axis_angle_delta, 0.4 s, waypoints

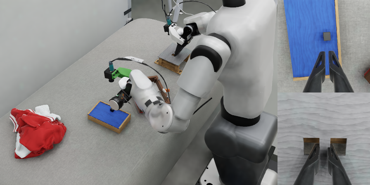R 273 -260 39, 34 1 -94, -1 -100 -1, 9. L 295 153 77, 54 -8 -84, -6 -100 5, 6. Camera -232 934 895, 38 -67 -64, -87 -50 1

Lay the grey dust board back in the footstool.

right position: -2.1 5.6 1.5; rotation: -0.15 -0.02 0.99 14.4; gripper: 0.0
left position: -3.4 -3.9 0.5; rotation: -0.10 -0.42 -0.90 23.7; gripper: 0.0
